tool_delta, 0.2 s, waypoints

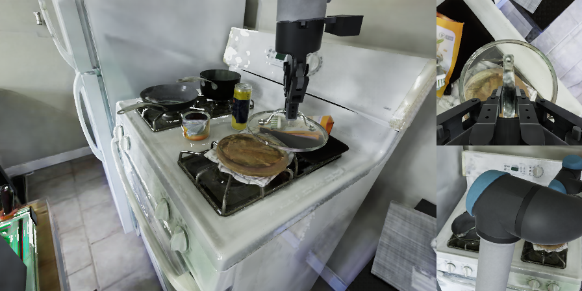R 155 164 402, 13 99 -3, -15 -1 -99, 15. Camera 350, 3 54 84, 100 -5 0

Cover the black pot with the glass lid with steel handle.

R502500499500501500486
